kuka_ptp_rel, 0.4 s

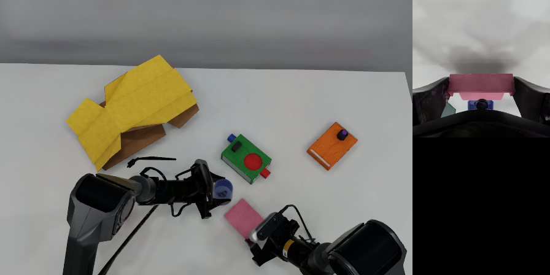R joints 32 118 -17 -7 -42 2, 228 -106 35, 45 43 -78, -68 73 1, 74. L joints -23 137 -59 67 -49 -20, 336 -5 52, 20 -84 -51, 97 24 -2, 55. Camera 37 43 1065, 41 0 -91, 2 -100 1

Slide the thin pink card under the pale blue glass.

R: PTP_REL {A1 0.01, A2 1.38, A3 -0.22, A4 0.15, A5 -1.18, A6 -0.23}
R: GRIP(32.9)
L: PTP_REL {A1 0.00, A2 0.02, A3 0.00, A4 0.01, A5 -0.05, A6 0.02}
L: GRIP(13.5)
